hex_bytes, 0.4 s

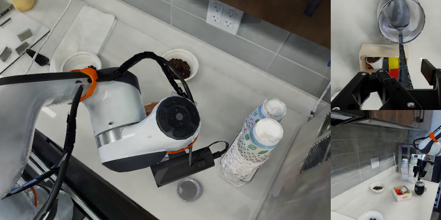R -8 675 244, -8 97 23, -94 0 -35, 50. Camera 852, 0 89 45, 100 0 0

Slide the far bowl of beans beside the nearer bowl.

80C8007E4800800800680
